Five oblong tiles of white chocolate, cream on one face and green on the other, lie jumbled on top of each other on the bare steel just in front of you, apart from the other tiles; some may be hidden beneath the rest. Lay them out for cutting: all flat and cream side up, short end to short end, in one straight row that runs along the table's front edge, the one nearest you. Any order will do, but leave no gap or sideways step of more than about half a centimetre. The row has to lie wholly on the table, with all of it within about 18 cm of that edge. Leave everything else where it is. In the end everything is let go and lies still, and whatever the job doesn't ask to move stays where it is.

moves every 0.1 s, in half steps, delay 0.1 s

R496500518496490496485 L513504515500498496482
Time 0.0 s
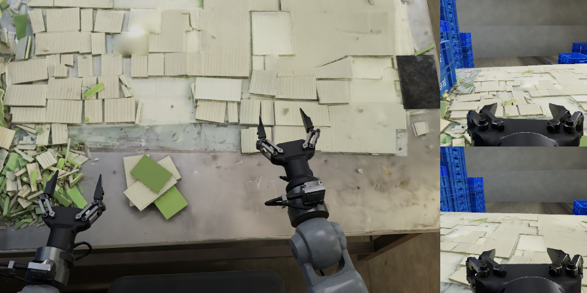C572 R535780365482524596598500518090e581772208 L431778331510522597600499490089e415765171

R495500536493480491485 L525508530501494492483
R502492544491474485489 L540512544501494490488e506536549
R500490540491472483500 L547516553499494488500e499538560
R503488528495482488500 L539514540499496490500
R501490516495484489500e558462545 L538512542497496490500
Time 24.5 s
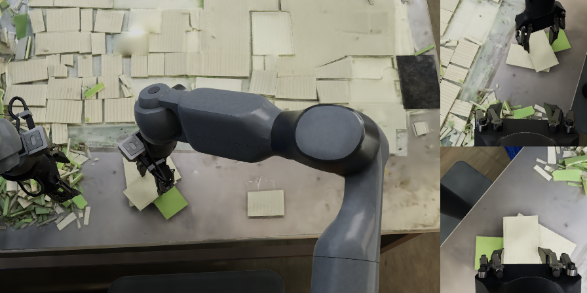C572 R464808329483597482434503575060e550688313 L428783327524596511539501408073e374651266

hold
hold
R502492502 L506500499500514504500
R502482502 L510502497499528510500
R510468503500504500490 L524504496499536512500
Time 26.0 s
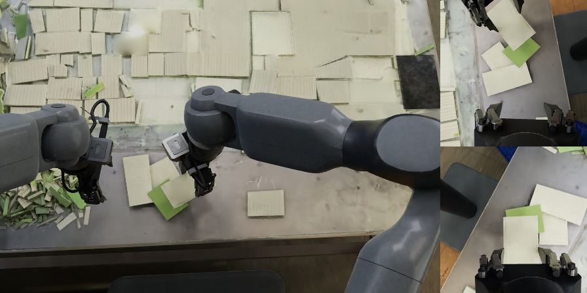C572 R488797327483598487451503587060e577682305 L446786326511599501486502401073e398645283

R577492497502512498490e559476465 L551510493499524506500
R550494501502510500490e536476475 L535506495500514504500
R552494501502510500490 L533506495500516504500
R562496500502510500490 L539510495499520506500e520518522
R576498499502512498490 L551512493499524506500e524526528
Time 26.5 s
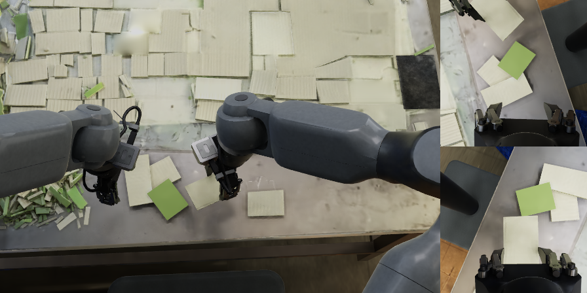C572 R503797325483598489458503591060e587678298 L456788325505600499469501405073e407646288

R550496501502508500490 L535508493500514502500
R548496498502508500490 L533508495500516504500
R560498497504510500490e542486462 L535510495499520506500
R577502497504514498490e551488452 L547512492499524506500e528528527
R550498501502510498490 L530508497500514504500e500532520
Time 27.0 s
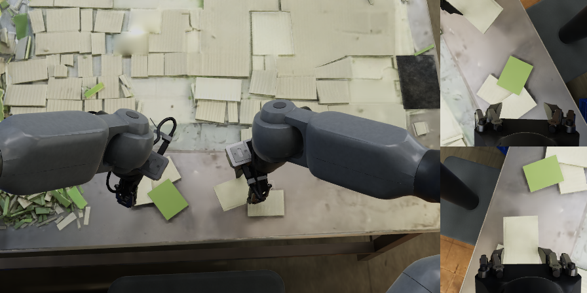C572 R519798324484598492466502594060e598677290 L465790324500600499453499412073e414650293

R548500500502508500490 L531510495498514504500
R560502497502510500490 L530512499499520506500
R577506495502514500490 L539516495499524506500e526530522
R550502499502510500490 L525510494500514504500e498534518
R548504498502510500490 L523512494498514502500
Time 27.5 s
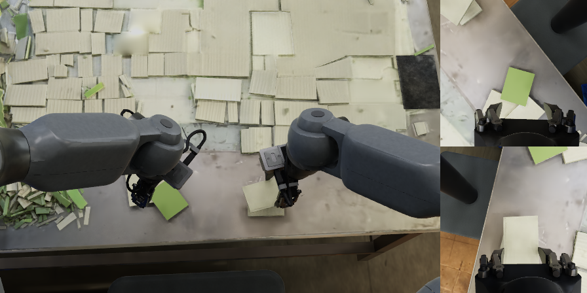C572 R533799323484599495474501597061e608678280 L472793322495600499440496420073e419656298

R558506497502512498490 L522512498500520504500
R573510495502516500490e537504449 L524516496499522506500e518532518
R548506498502510500490 L516510495500514504500e495538516
R540506502502510500490 L512514495498512502500
R536508503502510498490 L508514499500516504500
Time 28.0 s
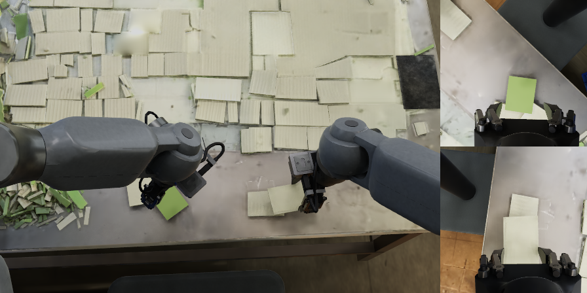C572 R545802321484599497483500599061e614679271 L476796322491600500429494430073e421662301

R540512500502512498490 L506514499499518506500e501532512
R532508503502510500490 L502512496499514506500e487538513
R524504502502508500490 L509510495498508500500
R518506504502506500490 L506504499
R512508505502506500490
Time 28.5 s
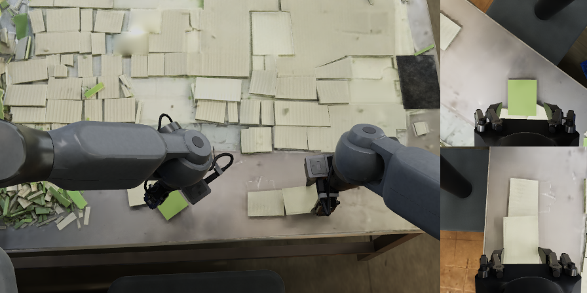C572 R553804321485599499490500600061e618681266 L477798322488599500422491438073e420668303

R512510503502506500490 Le475530506
R512512501502506500490 Le469536505
R512512501502506498490 L505502494
R510512501500506498490e498494502
R504506498e496490504
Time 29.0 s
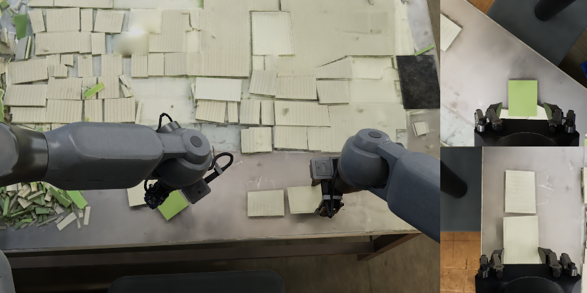C572 R555807321486599500496499600061e618682265 L477799322489599500422491438073e418671304

R504500502 Le482526502
R499496508 Le482524502
R497496506
R497496506
R499496506
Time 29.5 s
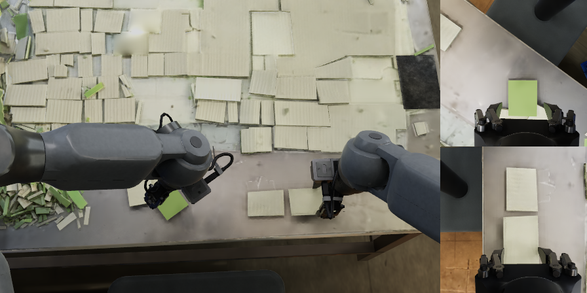C572 R556808321486599500496499600060e618681265 L477799322488599500422491438073e416673304

R500498504
hold
hold
hold
hold
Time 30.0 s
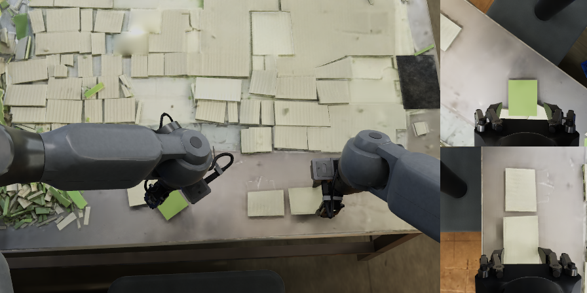C572 R556807321486599500496499600060e618681266 L477799322488599500422491438073e416675305

R496510502500500502490 L500516498
R492520501500498504490 L501532494
R492522497 L499542492502500502500
R494520495 L499542494e497548510
R492512497 L499538494e491550507
R490508495 L501534494
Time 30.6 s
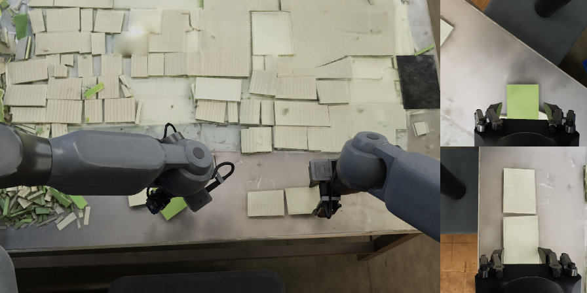C572 R554811321484599500495499600060e617682268 L476807320487599501422491438073e416681306

R492504497 L500524500
R496504496 L498518504
R498504496e493488507 L498512502e492526501
R498502496e493486507 L498508502e488526501
R500500496500500500514 L502504500500500500471
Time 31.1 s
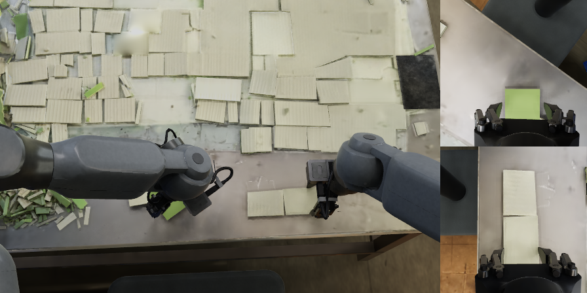C572 R553812321484599500495499600061e616681269 L476811320487599501422491438073e415687306

R500500498500500500513 L502502502500500500471
R500500500500502500510 L502500504500500500479
L502500502500500500486
L502500502500500500486
L502500502500500500486
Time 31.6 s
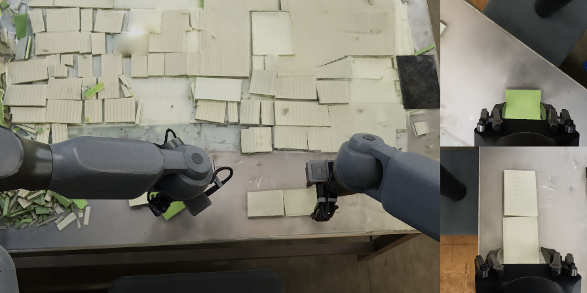C572 R553812321484599500496499600072e616681269 L476812320487599501422491438059e414688306

L500500500
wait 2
R500490500 L502492500
R500480500 L502482498
R498466502499500506500 L504466502
R496456502497502512500 L502456502500498498490e475492492
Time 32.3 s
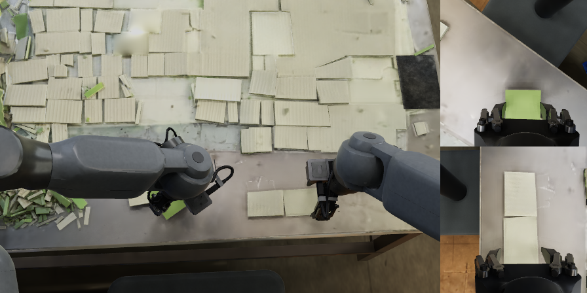C572 R552808321483599499495500600072e617680267 L477809320487599501422490438059e412687306

R487446509492508523500 L501454506491488487490e441504485
R479440514489512533500 L504458504484480476490
R474440524491514535500 L501458512482476472490
R468442525489512535500 L503458514482476472490
R460444524489512535500 L502460518482476474490
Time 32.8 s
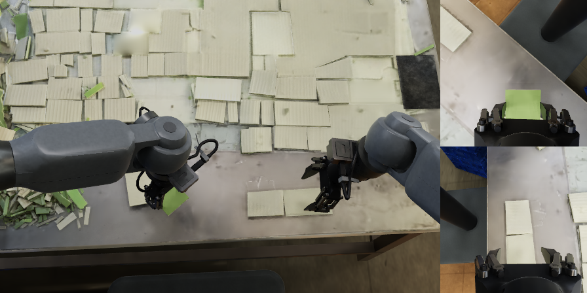C572 R545793323457590492501509600072e620681261 L478797321506599487431495428059e399688301

R456448524487512535500 L504460518482476474490
R450454522487510535500 L504460520484476474490
R450460524487510533500 L502462520484478476490
R469478513492506519500 L499476514489486485490
R466480515492506519500 L501478516489484485490
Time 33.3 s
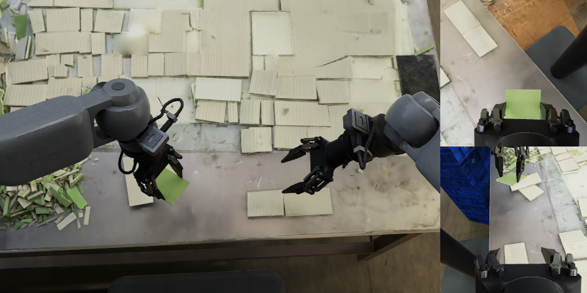C572 R534782328433573489506520598072e619683264 L479788324529593477444497417059e387692295

R448468517489508529500 L505472514486482481490
R463480513490506519500 L498478518489484485490
R463484511490506521500 L500478518490484483490
R446472517489508529500e492530523 L505470516484482478490
R463486511490504519500e494528518 L496480518489484485490
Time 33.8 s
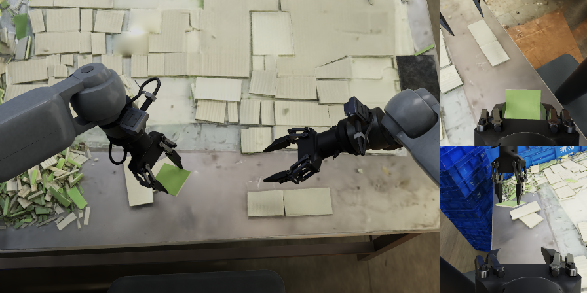C572 R522774333417555489507530595072e617686269 L481782326547583471455494411059e382696292

R459486510490504523500 L500480518489484485490
R446478517487508531500 L507472517484480478490
R440482515485510535500 L504470526482476474490
R441486513485508535500 L504470526482476474490
R447492507485508535500 L504472524482476476490
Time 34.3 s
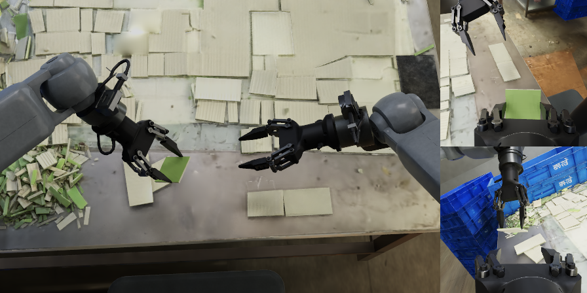C572 R509767337405529491504540591072e613694276 L483775331567568470469489406059e378701288

R449494505485508535500 L504472524482476476490
R456500500485510535500 L504476522482476474490
R460504498485510535500e483568514 L504478522482476474490
R478508494490504519500e491548505 L504480520482476474490
R492510495495500506500 L506480521482478474490
